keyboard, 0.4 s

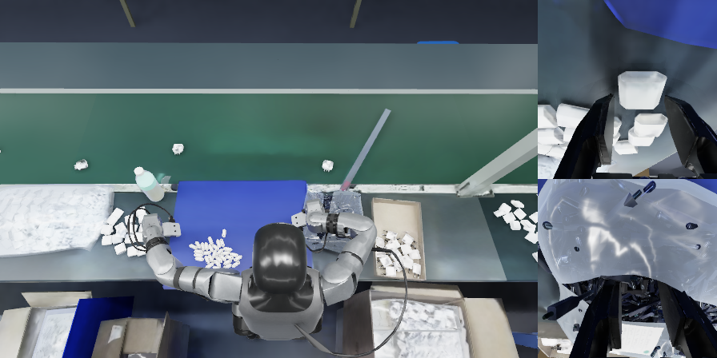R 197 1091 384, 25 97 3, -11 0 99, 30. L -408 1112 323, -24 97 -7, 28 0 -96, 44. Camera 1122, 1 88 47, 100 -1 0

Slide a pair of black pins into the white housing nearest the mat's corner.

R> r1 x17 L> x18
